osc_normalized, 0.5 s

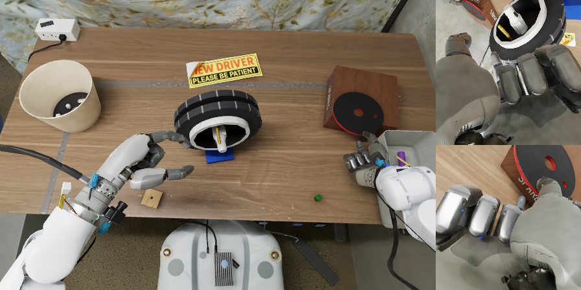R 512 -411 91, 98 11 -17, 17 1 99, 31, tips -37 -152 234, -34 -195 235, -9 -152 134, 12 -153 130, 32 -156 123. L 376 70 285, 11 -82 -56, 99 16 -4, 38, tips -56 145 228, -56 195 230, -23 155 128, -2 156 126, 18 165 120. Camera 163 4 823, 41 0 -91, 0 -100 0

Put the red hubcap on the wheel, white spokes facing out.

[0.109, 0.024, -0.025, -0.001, -0.003, 0.000, 0.41, 0.004, -0.006, -0.002, 0.003, 0.009, -0.002, 0.000, 0.000, 0.000, 0.000, 0.000, 0.000, 0.000, 0.000, 0.000, 0.000, 0.000, 0.000, 0.000, 0.000, 0.000, 0.14, 0.000, 0.000, 0.000, 0.000, 0.000, 0.000, 0.000, 0.000, 0.000, 0.000, 0.000, 0.000, 0.000, 0.000, 0.000]
